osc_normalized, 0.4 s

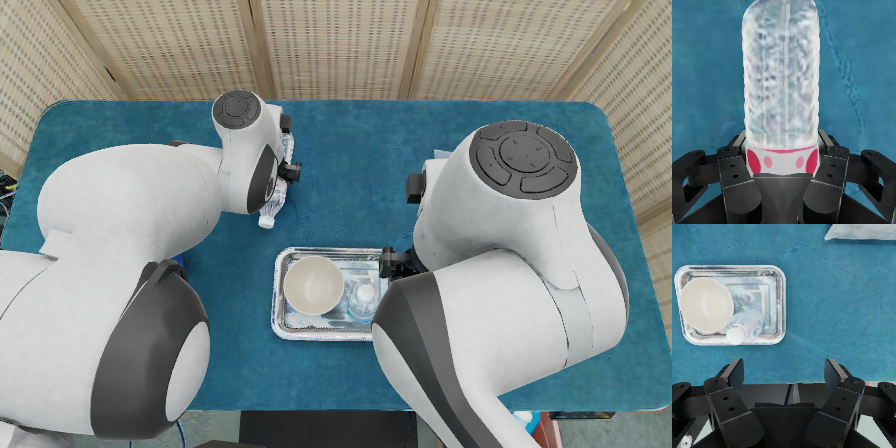R 384 -93 295, 0 0 -100, 8 -100 0, 72. L 639 198 43, 18 0 -98, -1 -100 0, 56. Camera 226 14 867, 36 4 -93, 11 -99 0

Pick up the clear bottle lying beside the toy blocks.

[0.000, 0.000, 0.000, 0.000, 0.000, 0.000, -0.69, 0.000, -0.002, 0.020, -0.005, -0.002, 0.000, 0.63]
